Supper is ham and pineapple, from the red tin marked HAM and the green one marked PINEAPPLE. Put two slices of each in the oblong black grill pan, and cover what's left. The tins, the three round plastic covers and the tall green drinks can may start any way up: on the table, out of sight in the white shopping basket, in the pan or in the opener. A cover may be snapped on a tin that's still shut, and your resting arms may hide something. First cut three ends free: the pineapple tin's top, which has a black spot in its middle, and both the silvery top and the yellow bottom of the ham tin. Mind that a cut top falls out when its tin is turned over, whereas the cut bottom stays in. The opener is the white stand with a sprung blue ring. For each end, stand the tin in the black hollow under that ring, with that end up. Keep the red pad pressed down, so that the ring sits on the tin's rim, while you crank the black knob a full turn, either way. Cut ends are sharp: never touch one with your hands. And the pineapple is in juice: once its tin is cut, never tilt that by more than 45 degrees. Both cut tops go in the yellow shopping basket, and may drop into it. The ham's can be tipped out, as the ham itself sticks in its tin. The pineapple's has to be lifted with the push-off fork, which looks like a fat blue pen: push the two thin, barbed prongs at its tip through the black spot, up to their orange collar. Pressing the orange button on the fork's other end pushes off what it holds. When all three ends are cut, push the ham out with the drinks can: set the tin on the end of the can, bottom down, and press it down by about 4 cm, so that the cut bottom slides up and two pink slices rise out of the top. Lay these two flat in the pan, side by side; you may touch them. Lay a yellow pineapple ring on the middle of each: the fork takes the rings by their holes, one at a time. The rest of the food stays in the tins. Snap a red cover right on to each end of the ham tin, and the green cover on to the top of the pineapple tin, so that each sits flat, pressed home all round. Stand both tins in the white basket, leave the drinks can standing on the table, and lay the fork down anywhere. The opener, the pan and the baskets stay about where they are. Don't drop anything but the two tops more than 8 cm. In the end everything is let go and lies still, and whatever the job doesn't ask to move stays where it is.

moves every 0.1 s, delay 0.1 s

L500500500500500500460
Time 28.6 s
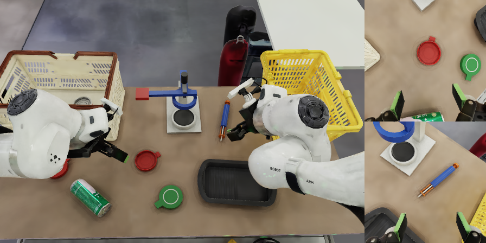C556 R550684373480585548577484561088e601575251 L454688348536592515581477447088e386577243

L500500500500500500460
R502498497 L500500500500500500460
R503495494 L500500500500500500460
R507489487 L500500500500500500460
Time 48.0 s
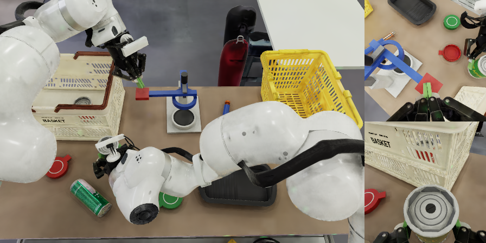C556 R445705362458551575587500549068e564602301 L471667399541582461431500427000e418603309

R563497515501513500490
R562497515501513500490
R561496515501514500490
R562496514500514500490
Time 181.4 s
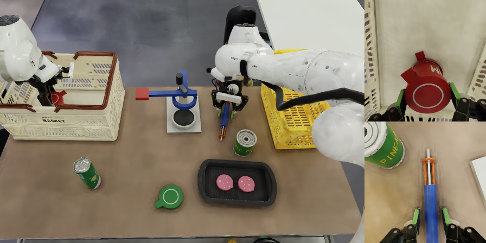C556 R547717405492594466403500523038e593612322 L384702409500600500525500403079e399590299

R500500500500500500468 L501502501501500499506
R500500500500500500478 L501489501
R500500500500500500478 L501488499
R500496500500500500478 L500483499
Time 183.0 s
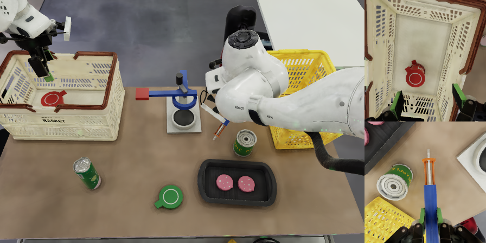C556 R548686388516597518425500566022e591579279 L405653400509600502529500404088e398580278

R512462481521512477490 L557482472502497494500
R513462482520513476490 L557482472502496494500
R513464482518513475490 L557483471502496494500
R512475482516517474490 L557483471502497494500
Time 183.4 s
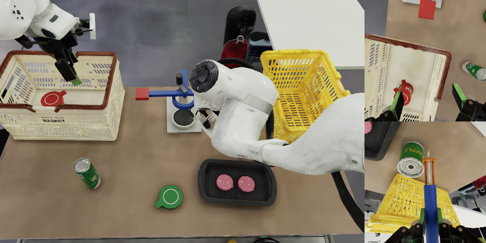C556 R554670379550577539438500579022e590577267 L430645389517598506533499406088e398577267

R512484483515521474490 L556482472503497493500
R509498488511521476490 L557481472503496493500
R507503491508520479490 L557482472502496494500
R505502494505514487490 L550485476502497495500
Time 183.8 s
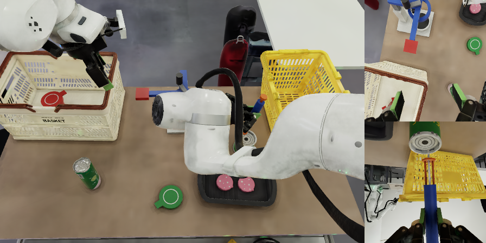C556 R560666371583545532464500593022e583580277 L455637378526596511538500407088e397576258

R501499497503509492490 L543487480502497495500
R500497499501503497490 L527491487501498496500
R499498500 L518494490
L506498498
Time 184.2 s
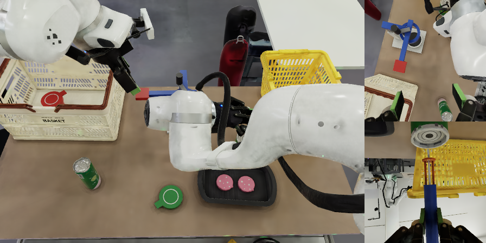C556 R562666370591535524474500597022e579585287 L471631371531594514541500409088e397576254

L503500499
hold
hold
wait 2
R501503500 L500500501500500500460
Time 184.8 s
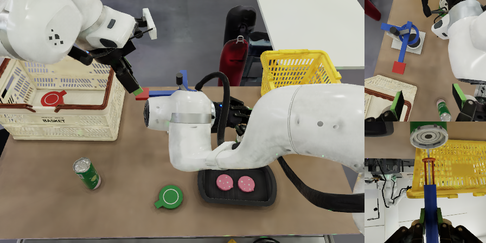C556 R561666370591535524474500597022e579585287 L473631370531594514541500409088e397576254

R501506501 L500500501500500500460
R502512501500500501490 L500500501500500500460
R502515502 L501500500500500500460
R502515501 L500500500500500500460
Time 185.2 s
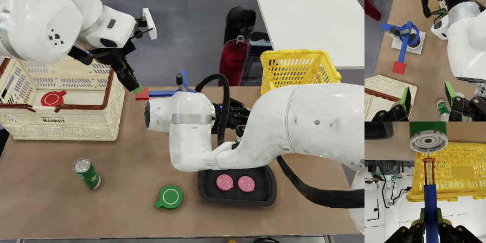C556 R562669371590535524474500597022e578586288 L473631370531594513541500409061e397576255

R500514501 L500499500500500500460
R500513500 L500500500500500500460
R500512500 L500500500500500500464
R500512500 L500500500500500500473
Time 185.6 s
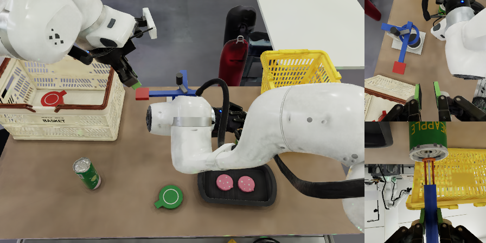C556 R562674371590535524474500597022e578587290 L473631371531594514541500409022e397576255

R500511500 L500500500500500500483
R500508500 L500500500500500500492
R500505500
R500505500
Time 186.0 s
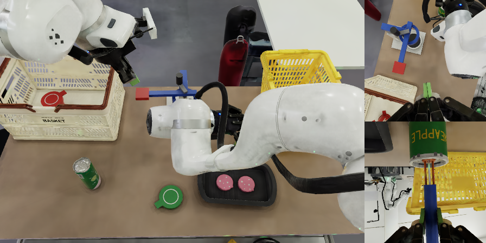C556 R562677371590535524474500597022e577588291 L473631371531594514541500409000e397576255

R500505500
R500505500
R500505500
R500505500
R501505500
R501505500
R500505500
R500503500
R500501500
R500495500
R500489500
R501479499 L508498500501500498500
R501474498 L515496500
R502468499500497500490 L533491500501500495500
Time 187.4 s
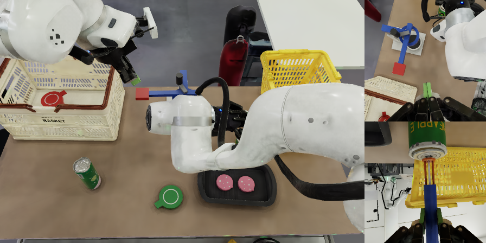C556 R562671371590535525474500597022e578586288 L474631371532594514541500409000e398576255

R503463499500493499490 L546487501500500492500
R506457500500485496490 L560484503501499490500
R508455500500480495490 L563484503501499490500
R511453500501475494490 L568485502501499489500
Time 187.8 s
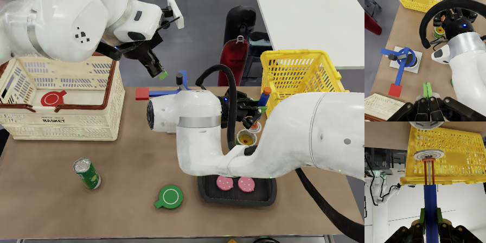C556 R563654372587532538460501592022e583580275 L495625372543589516541496409000e402577260

R512451501502473493490 L567488502501500489500
R518459502504478490490 L567492503501499489500
R522470504505484487490 L568494502501499488500
R528486511508494482490 L568498503501499488500
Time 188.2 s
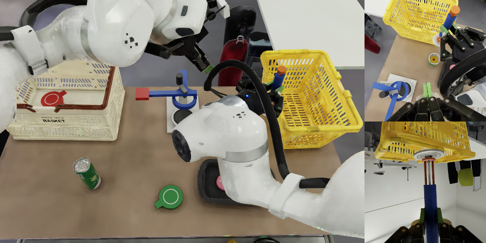C556 R568634372573519566432505573022e593576248 L523621373557580518541492409000e411579269

R534495513510500479490 L568501504501499489500
R534510513510508477490 L568504503501499489500
R529519512509512479490 L568506503502498488500
R519524509506514485490 L559507503501498490500
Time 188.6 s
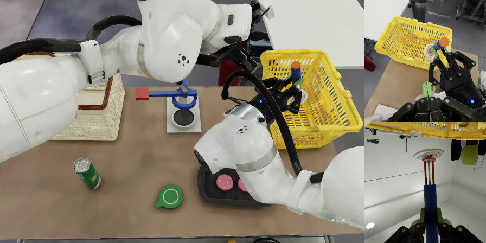C556 R582634377576487563438515577022e591576255 L552622375569570521540487409000e422585279

R511525507504514490490 L552506503501499491500
R503517502502510495490 L534502503501499494500
R500515500501507498490 L520501503501499496500
R499506499500503500490 L507499500
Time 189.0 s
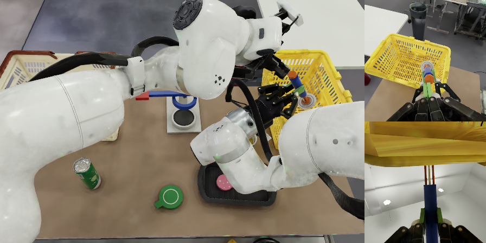C556 R587644380583474549455518587022e585581280 L571625376576561523540484410000e432592286

R500500498 L501498501
L499500501
hold
hold
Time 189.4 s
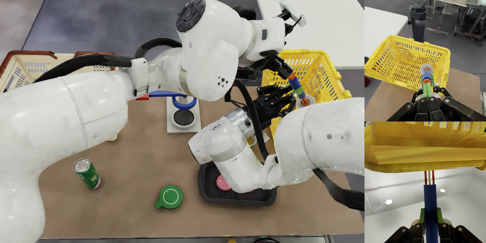C556 R587644380584474547457518588022e585582283 L572625376576561523540484410000e434593286

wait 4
L503502501
L505505501
L510510502
L513512503
L513512503
L511510503
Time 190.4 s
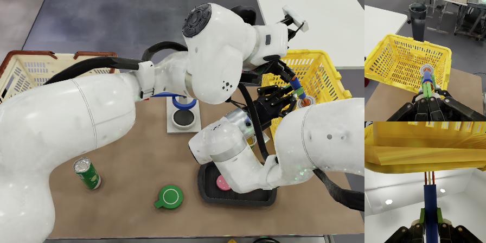C556 R587645380584474547457518588022e585582283 L576629377576561523540484410000e436596288

L507507502
L506505502
R498499500 L503503501
R498499500 L502502501
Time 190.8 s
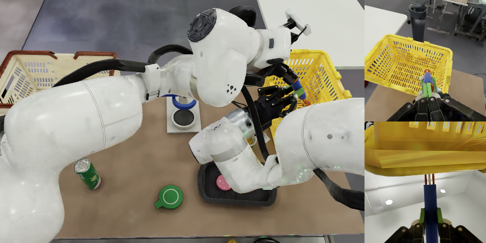C556 R587645380585474547457518588022e585582283 L578631378576561523540484410000e438598289

R498498500 L502503501
R498498500 L502503501
R498499500 L502503500
R498499500 L502503500
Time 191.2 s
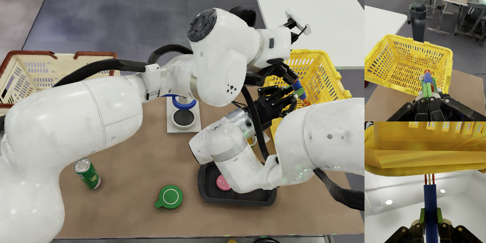C556 R587645380584474547457518588022e585582283 L578631378576560523540484410000e438597289

R498499500 L502503500
R498499500 L502503500
R498498500 L500500500
R498498500 L497498499
L491491498
L485486496
R502500500 L478478494
R502497500 L474477493
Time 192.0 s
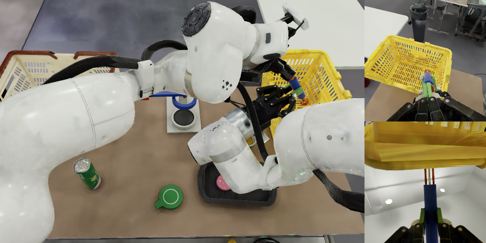C556 R586644379584473547456518588022e585581282 L574626377576560524541484410000e434594287

R499486499499499503490 L468479493499501501500
R496477499499497505490 L464483493499501502500
R490463496498494508490 L455493493500501504500
R487457494497492510490 L449501493500501506500
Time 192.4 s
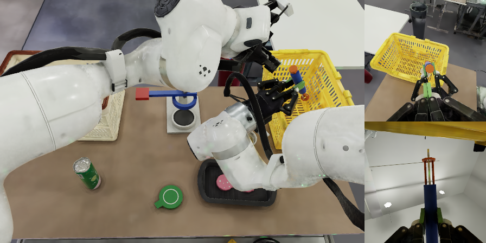C556 R584636379584478550453517587022e587579273 L560618374575563523541485410000e425586280

R482461493495489515490 L441512494499501508500
R480470493494487517490 L439516496499501509500
R477498493493485518490 L438519496499501509500
R478519493492485518490 L439518496500501509500
